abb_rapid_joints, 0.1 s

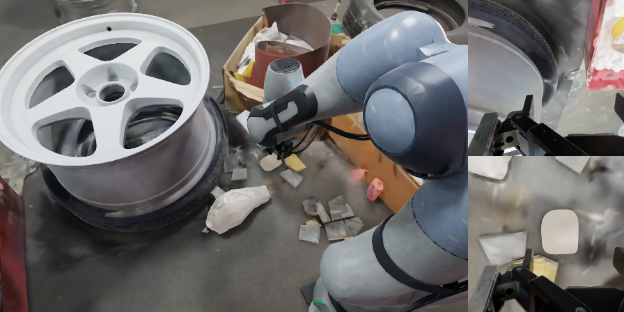R joints -22 7 19 -144 -7 150 83, 463 -315 77, 0 -1 -100, 98 18 -1, 87. L joints 3 -62 7 -159 3 126 9, 352 356 402, 49 0 -87, 2 100 2, 88. Camera -2 3 884, 51 -20 -84, -38 -93 0
T_ROB_R: MoveAbsJ [-21.8,7.0,19.4,-144.1,-6.6,150.3,82.5], vmax, fine, tool0;
T_ROB_R: g_MoveTo 87.4;
T_ROB_L: MoveAbsJ [3.4,-62.1,7.0,-158.6,2.8,126.1,8.9], vmax, fine, tool0;
T_ROB_L: g_MoveTo 87.7;

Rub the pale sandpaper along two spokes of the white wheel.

T_ROB_R: MoveAbsJ [-21.9,7.2,19.4,-144.2,-6.6,150.8,82.2], vmax, fine, tool0;
T_ROB_R: g_MoveTo 86.3;
T_ROB_L: g_MoveTo 87.8;
